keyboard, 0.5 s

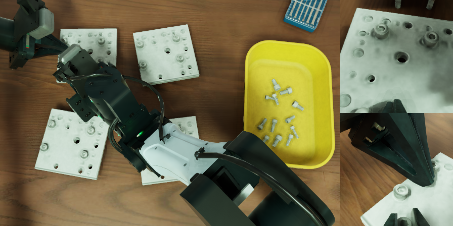R -168 651 287, -65 42 63, 70 1 72, 9. L -201 664 342, 80 60 6, 11 -5 -99, 0. Camera 712, 2 95 30, 100 -2 0

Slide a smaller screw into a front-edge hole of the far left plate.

R> d1 r1 k1 x6
